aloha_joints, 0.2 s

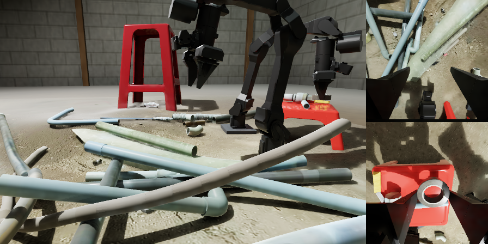R joints 133 104 103 -86 0 -16, -230 55 197, -3 4 -100, 51 86 2, 55. L joints 10 80 90 -87 0 -1, 252 239 254, 21 4 -98, 18 -98 0, 85. Camera 310 861 284, -4 -98 -22, -100 4 0
[0.176, 1.396, 1.565, -1.523, 0.003, -0.010, 0.99, 2.322, 1.813, 1.791, -1.504, 0.006, -0.287, 0.64]

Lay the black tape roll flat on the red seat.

[0.176, 1.396, 1.565, -1.523, 0.003, -0.010, 1.00, 2.324, 1.853, 1.749, -1.477, 0.009, -0.294, 0.17]
